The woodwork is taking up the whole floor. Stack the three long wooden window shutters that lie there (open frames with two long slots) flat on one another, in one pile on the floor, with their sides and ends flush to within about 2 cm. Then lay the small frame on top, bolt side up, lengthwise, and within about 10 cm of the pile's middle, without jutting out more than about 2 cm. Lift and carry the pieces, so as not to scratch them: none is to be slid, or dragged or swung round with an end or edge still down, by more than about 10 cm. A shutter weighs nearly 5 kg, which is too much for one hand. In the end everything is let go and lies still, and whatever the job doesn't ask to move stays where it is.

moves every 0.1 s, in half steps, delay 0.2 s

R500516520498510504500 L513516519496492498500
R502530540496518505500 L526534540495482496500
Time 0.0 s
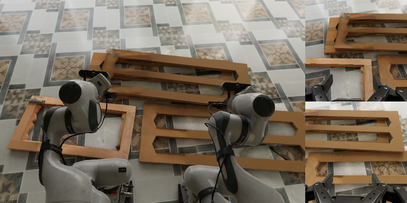C561 R584698354501589547600503492089e562647205 L438693366504586550600500491089e447647214

R502544560495528506500 L539548561492474494500
R502554573492532508500 L546560575491470491500
R503558578492534508500 L547564582489468491500
R506558581490534509500 L545562586487466490500
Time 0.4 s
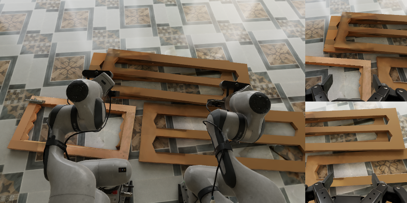C561 R584701358502589545599506484089e562643210 L442697369502587549600499498089e449643218

R509552583490536509500 L544558588487466490500
R510550585491536509500 L545554590487466490500
R511534568495528506500 L536538573491474491500
R509534568495528506500 L537538574491474491500
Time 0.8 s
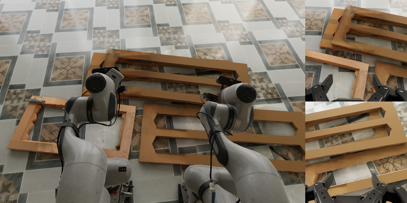C561 R584711367506591541594508468089e561632224 L448706379498589545599496513089e452633231

R509536569495530506500 L540540577491472490500
R508540576494532508500 L546544584491468490500
R505532563497526507500 L538536572493476490500
R505536568497526507500 L539540574493476490500
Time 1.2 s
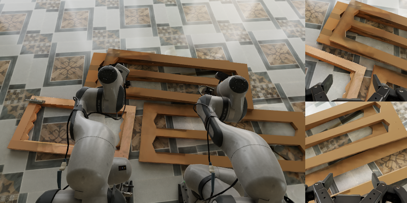C561 R584717375508593536589510455089e560624238 L453713387495591540596494526089e455626245

R505538572496530509500 L539544579493472490500
R504542579494532508500 L543548585493468490500
R506534566497526507500 L536538573494476493500
R507538569495526506500 L538542576494476493500
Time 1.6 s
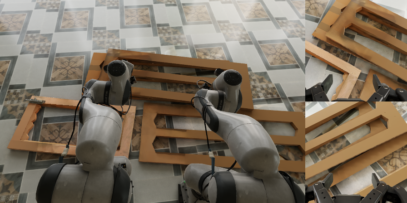C561 R585723383510594532582511444089e560620252 L459719394494593536592492538089e457622258

R508540571495528506500 L539544579492474492500
R507544578495532506500 L545550586492470492500
R508532565497524503500 L537538574494478493500
R509536569497526503500 L540542577492476492500
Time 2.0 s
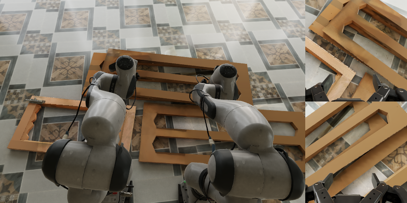C561 R584729391510596528573512433089e562619266 L464726402492594532586491549089e456620272

R510540572496528505500 L541544580493474490500
R511544579496532505500 L545550586491470491500
R511534564496524505500 L539540570492476492500
R510538566496524505500 L540544572491476491500
